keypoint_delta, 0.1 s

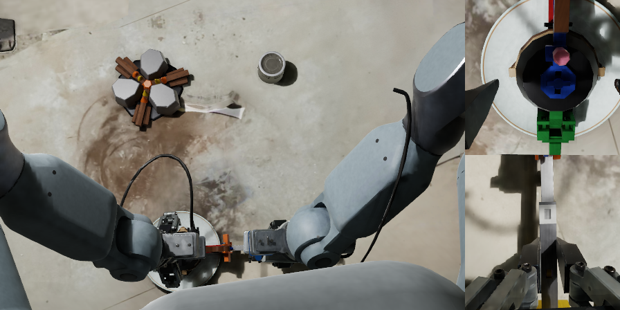R 76 1160 43, -19 98 -1, -4 0 100, 15. L -108 1144 36, 17 99 2, 6 1 -100, 101. Camera 1204, 0 98 20, 100 0 0

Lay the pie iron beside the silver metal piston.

R500500500499500515501500485 L492499499496500503497500494
